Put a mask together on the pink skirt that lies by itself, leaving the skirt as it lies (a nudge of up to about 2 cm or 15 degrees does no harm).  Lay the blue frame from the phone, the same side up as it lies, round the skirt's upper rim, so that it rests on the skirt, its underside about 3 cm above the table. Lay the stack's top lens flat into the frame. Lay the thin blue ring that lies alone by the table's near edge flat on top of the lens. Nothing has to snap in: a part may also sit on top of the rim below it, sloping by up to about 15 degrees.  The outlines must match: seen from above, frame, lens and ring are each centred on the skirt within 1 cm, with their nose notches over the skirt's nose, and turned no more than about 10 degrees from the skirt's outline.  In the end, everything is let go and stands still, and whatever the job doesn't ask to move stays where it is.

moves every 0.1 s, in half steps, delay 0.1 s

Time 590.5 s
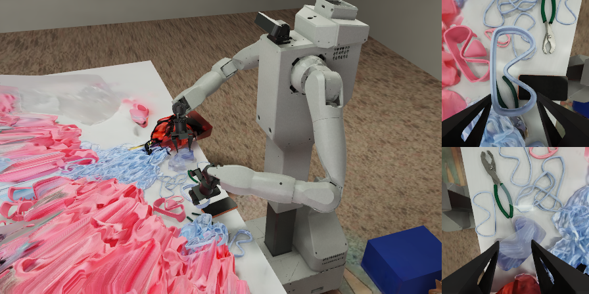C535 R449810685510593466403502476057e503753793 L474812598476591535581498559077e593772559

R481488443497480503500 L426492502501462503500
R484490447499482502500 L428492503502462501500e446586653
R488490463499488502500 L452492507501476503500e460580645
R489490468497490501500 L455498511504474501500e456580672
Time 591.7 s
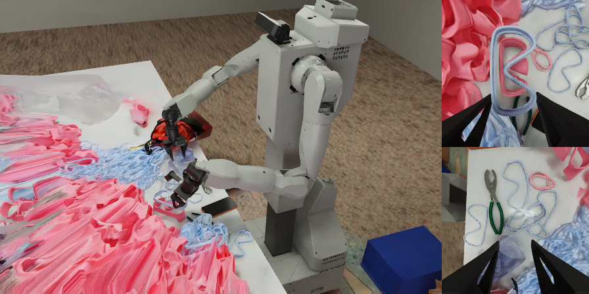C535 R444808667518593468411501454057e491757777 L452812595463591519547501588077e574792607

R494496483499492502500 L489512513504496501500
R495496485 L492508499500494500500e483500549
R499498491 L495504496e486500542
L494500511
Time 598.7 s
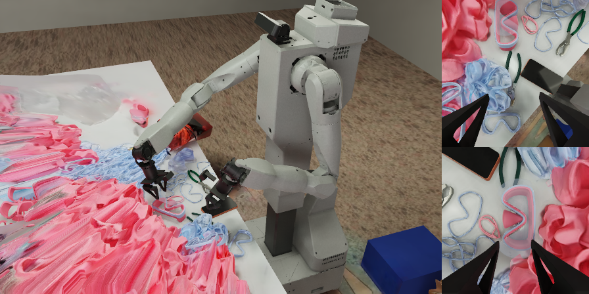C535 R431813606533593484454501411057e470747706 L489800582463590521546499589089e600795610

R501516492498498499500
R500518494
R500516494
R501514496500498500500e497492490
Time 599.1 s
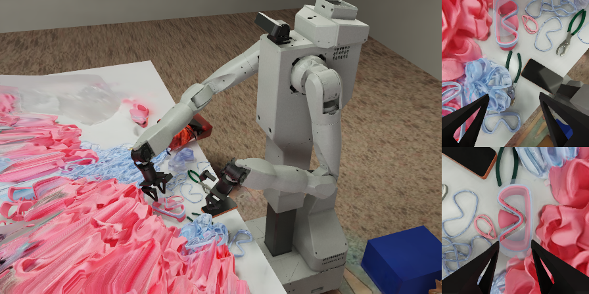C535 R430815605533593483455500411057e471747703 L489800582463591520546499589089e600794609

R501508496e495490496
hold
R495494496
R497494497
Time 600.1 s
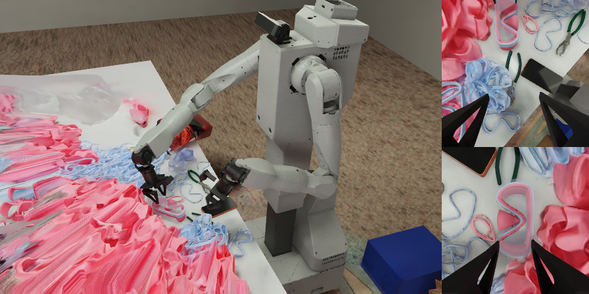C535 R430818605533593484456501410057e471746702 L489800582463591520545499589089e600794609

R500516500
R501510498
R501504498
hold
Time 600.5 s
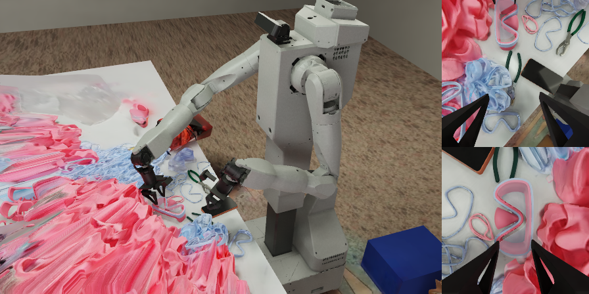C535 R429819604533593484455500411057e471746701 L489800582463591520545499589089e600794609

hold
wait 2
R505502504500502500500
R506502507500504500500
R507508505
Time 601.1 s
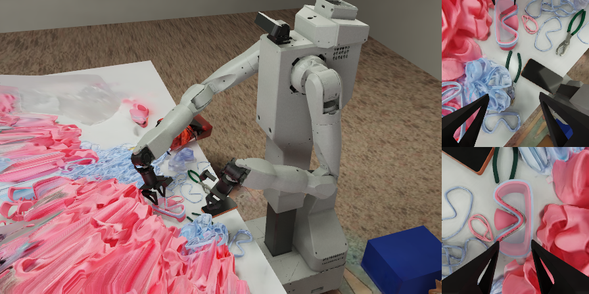C535 R430819604533593483455500411057e471747701 L489800582463591520546499589089e600794609

R500514506
R497510503
R499506504
hold
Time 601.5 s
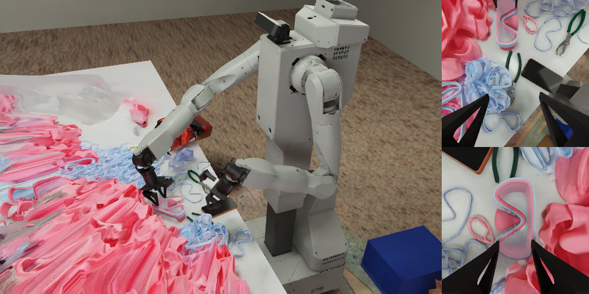C535 R430821605533593483454500411057e472748702 L489800582463591520546499589089e600794609

hold
hold
R499500502500500500515
R500500500500500500515
R500500500500500500510
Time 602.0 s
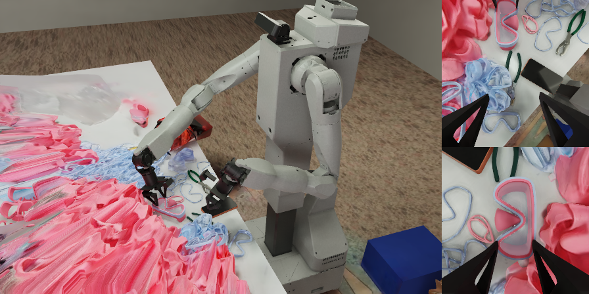C535 R430821605533593483454500411066e472748702 L489800582463591520546499589089e600794609

hold
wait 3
R500476500
R502452501500502500500
R509444516500510500500
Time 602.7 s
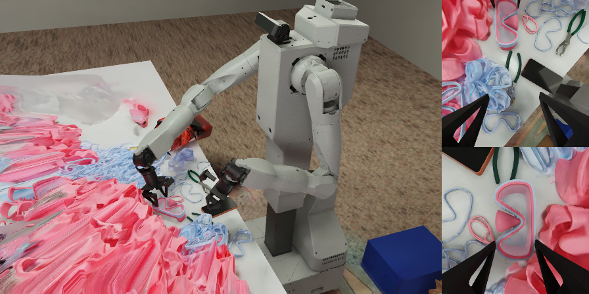C535 R432819605533593483455500411071e471748704 L489800582463591520546499589089e600794609

R511446534500518500500
R516468560502520501495
R523492575502520501495
R528510568503516499495
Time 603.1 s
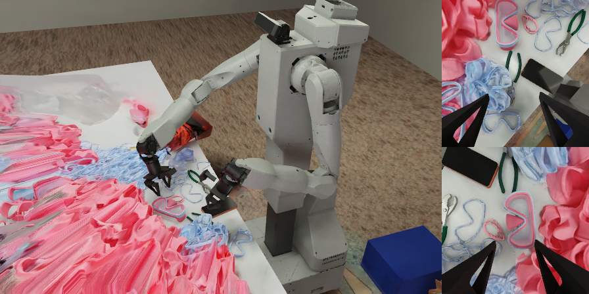C535 R435809610530593479445499416068e469747716 L489800582463591520546499589089e600794609

R532514568503518499495
R535506567500520500495
R538502568500520500495
R534506575502520501495
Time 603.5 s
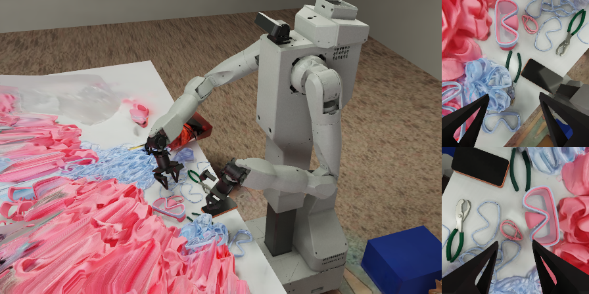C535 R442811622527593477436500424060e471751733 L489800582463591520546499589089e600794609

R533510577503520499495
R538508574501520498495
R537506572500522500495
R536506574502520501495
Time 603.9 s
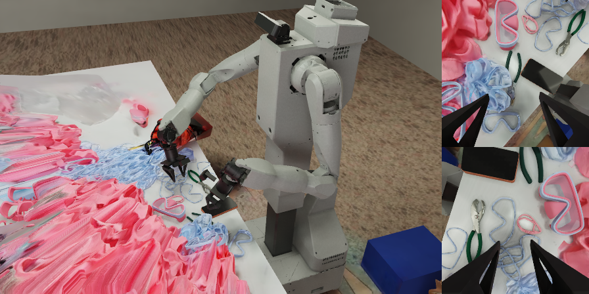C535 R449812635523593473425500433053e475753750 L489800582463591520546499589089e600794609

R538506574503520499495
R536506574501520498495
R536506574500520500495
R538508574503520499495
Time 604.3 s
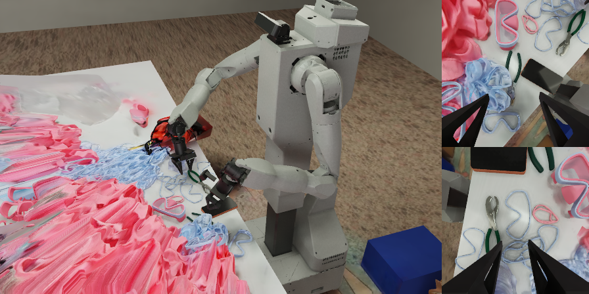C535 R456812648519593470417499444046e482754765 L489800582463591520546499589089e600794609

R541512573503520499495
R539514573503522499495
R541516573503522499495
R539528571503520499500
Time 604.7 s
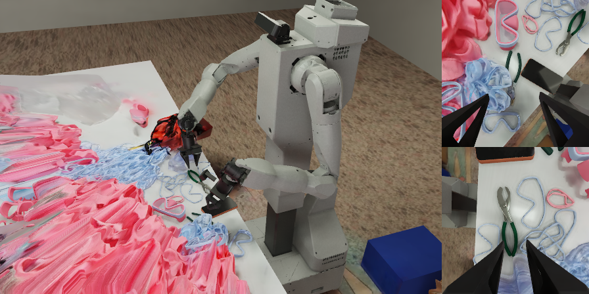C535 R463814660514594468410499457038e490753779 L489800582463591520546499589089e600794609

R536534563503518499500
R531536554501516498500
R527528542501512498500e543506533
R516528530503508499500e532510518
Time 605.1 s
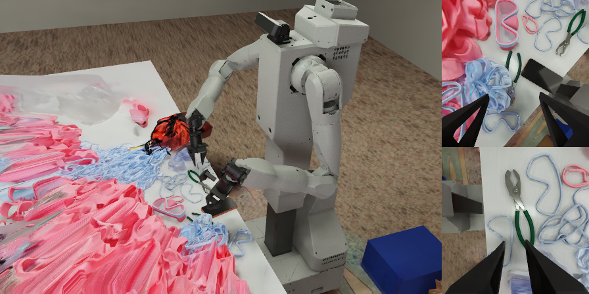C535 R469820671510594467405499467036e499753790 L489800582463591520546499589089e600794609

R511530517
R512528509
R502520507500502500500
R500516504
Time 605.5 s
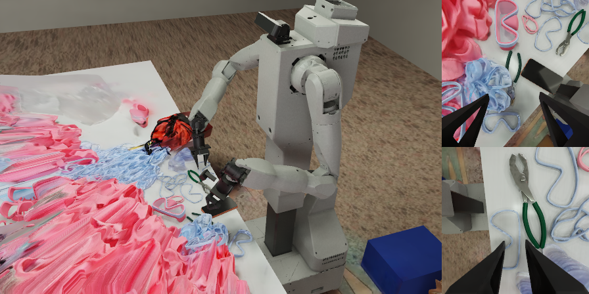C535 R471825675510594468405500470036e503754792 L489800582463591520546499589089e600794609

R502516505
R502516505501502498500
R502514505
R501512503
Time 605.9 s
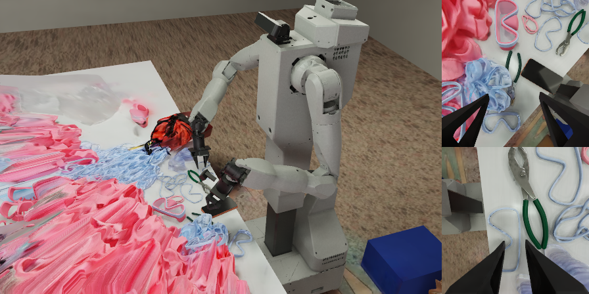C535 R471827676510594468404500471036e504755792 L489800582463591520546499589089e600794609

R502508501
hold
hold
hold
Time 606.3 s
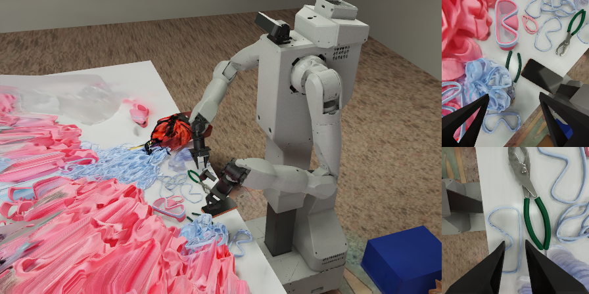C535 R471828676510594468404500471036e504755792 L489800582463591520546499589089e600794609

R498508499498502499500
R499516502
R503520503
R502516501
R500514500499502502500
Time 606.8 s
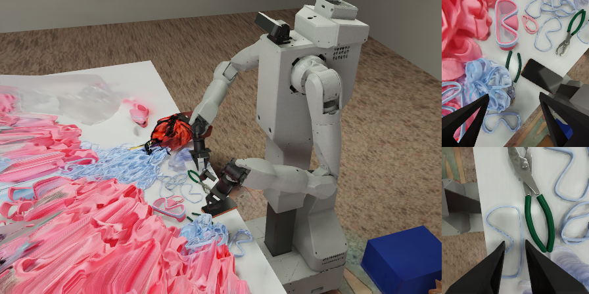C535 R471831676510594467404500472036e505756792 L489800582463591520546499589089e600794609

R500514500
R504512501
R500506500
R498504499
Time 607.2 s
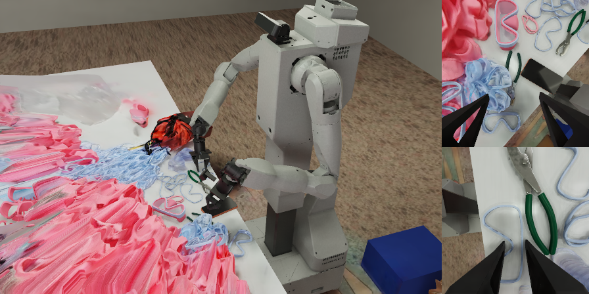C535 R471833676509594467404500473036e506757792 L489800582463591520546499589089e600794609

R498504499
R498504499
R498504499
R498504499
R498504499
R498504499
R498504499
R498504499
R498504499
R498504499
R498504499
R498504499500500500495
R498504499500500500495
R498504499499500502495
R496504499499500504495
R496504500499500504495
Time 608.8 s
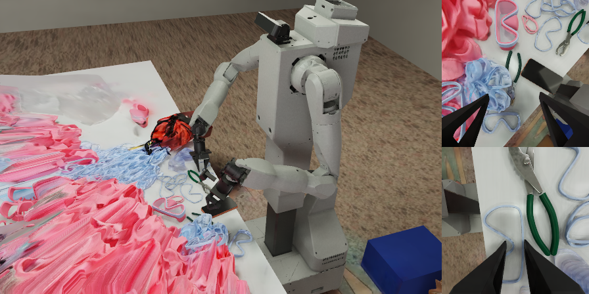C535 R472833676510594466404501472030e506757792 L489800582463591520546499589089e600794609

R496504500499502502495
R496504500501502503495
R496504500501500503495
R496504500501500503495
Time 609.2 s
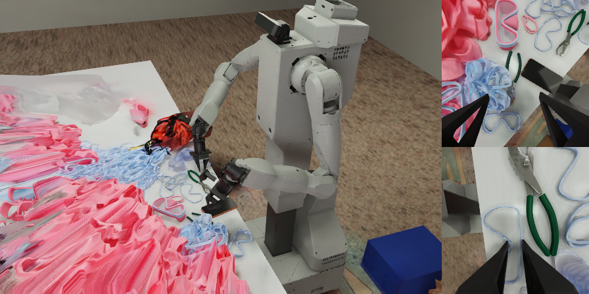C535 R472833676510593466404500473024e506757792 L489800582463591520546499589089e600794609

R496504500501500503495
R497504503501500503495
R499498504501500503508
R499492504
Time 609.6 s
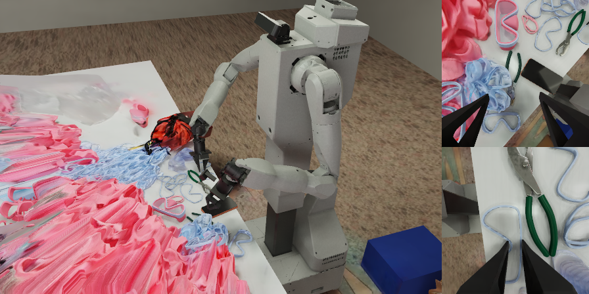C535 R472833676510593466404500472023e506757792 L489800582463591520546499589089e600794609

R499464504
R499440504
R499454504
R490476503
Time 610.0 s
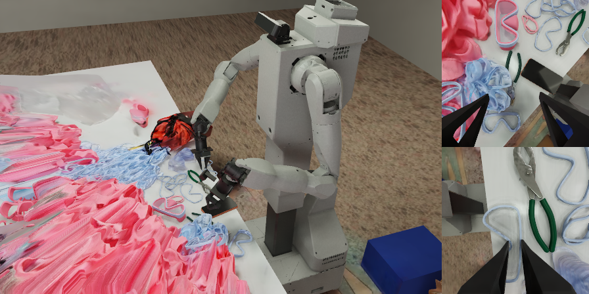C535 R473828676510594466404500472022e506755793 L489800582463591520546499589089e600794609

R496494505
R499496504
hold
hold
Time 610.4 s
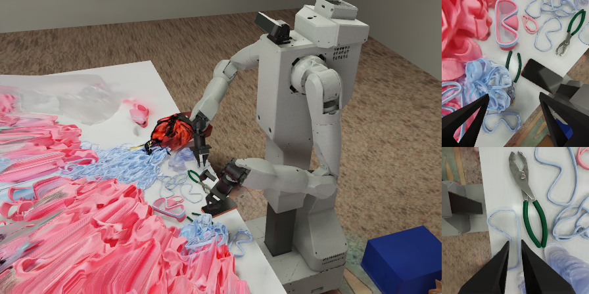C535 R472825676509594466404498472022e505754794 L489800582463591520546499589089e600794609

hold
R500506504512500502516
R501512503524498505516
R501508496518496505511
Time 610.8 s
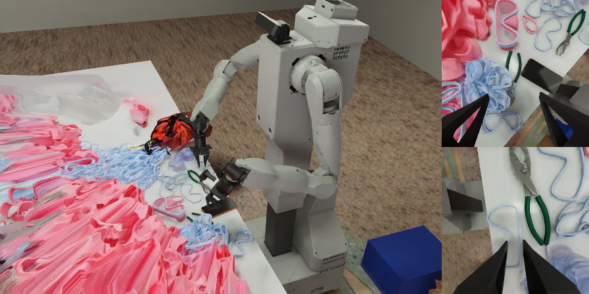C535 R473828678508596472404500472031e504754793 L489800582463591520546499589089e600794609

R489496485514496508500
R488506498522496510500
R496506499517498506500
R493502491515496506500
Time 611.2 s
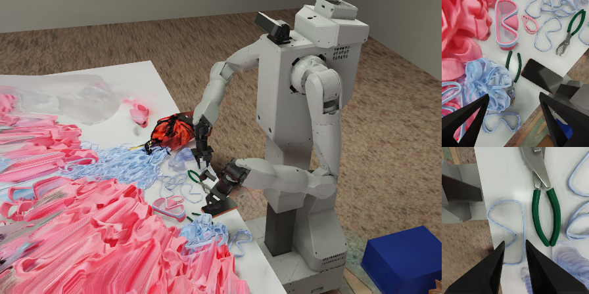C535 R473830678505599486405501470037e500755788 L489800582463591520546499589089e600794609

R492506499523496507500
R500512496517498506500e557578457
R530520494510498497500e545554472
R531518492
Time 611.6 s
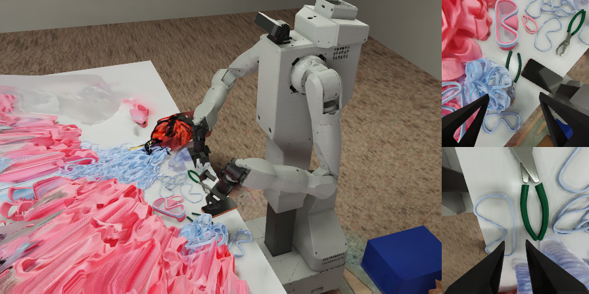C535 R470829678499600497405498468037e503763782 L489800582463591520546499589089e600794609

R511508498
R489496500
R489496500
R496498500
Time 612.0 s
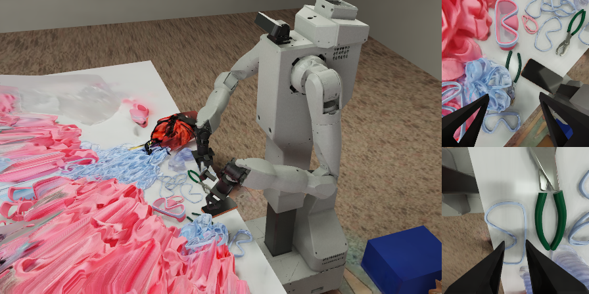C535 R474831677502600498405501468037e506766781 L489800582463591520546499589089e600794609

R496500500
R496500500
R496500500
R496498500
R496498500
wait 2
R496498500
R494504500
R490508498
R490512498501498503500
R495506496e516516491
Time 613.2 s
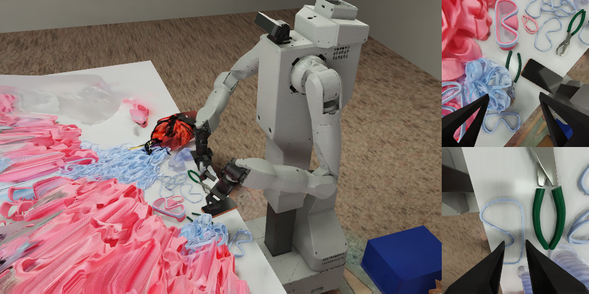C535 R472832678501600498405501468037e506766781 L489800582463591520546499589089e600794609

R500502496e516516491
R507502492
R516508498
R510504497
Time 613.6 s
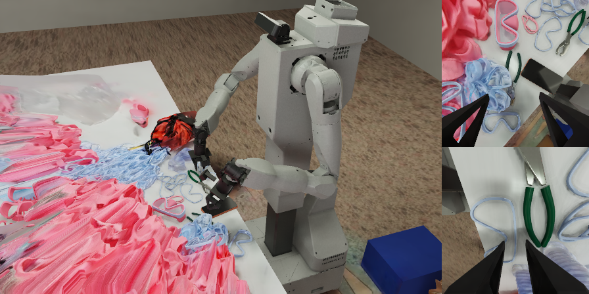C535 R469831678498600498406498467037e507768779 L489800582463591520546499589089e600794609

R507502498
R507502498
R507502498
R505502498
R507502498
R505502498
R505502498
R505502498
R505502498
R505502498
R504502500
hold
